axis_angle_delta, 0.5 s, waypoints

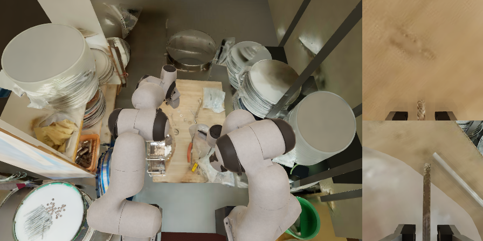R 396 -127 70, 15 -9 -98, -50 -86 1, 19. L 675 163 70, -12 13 -98, -75 -67 0, 23. Camera -13 57 1205, 44 0 -90, 2 -100 0

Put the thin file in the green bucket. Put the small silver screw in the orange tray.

right position: 0.0 0.1 -0.2; rotation: 0.33 -0.24 -0.91 0.4; gripper: 0.0
left position: -0.1 -0.1 -0.3; rotation: 0.23 -0.90 0.36 0.1; gripper: 0.8
